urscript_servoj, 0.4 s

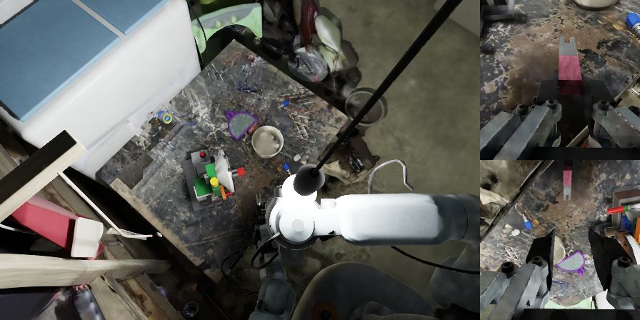R joints -82 -78 65 83 51 4 -81, 492 -149 309, 17 -20 -96, 79 61 1, 29. L joints 134 69 -84 -110 -109 -8 -27, 510 -163 60, 54 -67 -50, -78 -63 1, 18. Camera 483 17 1099, 17 -28 -94, -85 -53 0
servoj([-1.4258, -1.3646, 1.1323, 1.4521, 0.8894, 0.0661, -1.4176]) # right
rq_move(174) # right
servoj([2.3379, 1.2002, -1.4683, -1.9135, -1.9053, -0.1395, -0.4692]) # left
rq_move(206) # left

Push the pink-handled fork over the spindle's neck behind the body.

servoj([2.2323, 1.0523, -1.4434, -2.1041, -1.8975, -0.1198, -0.4885]) # left
rq_move(255) # left
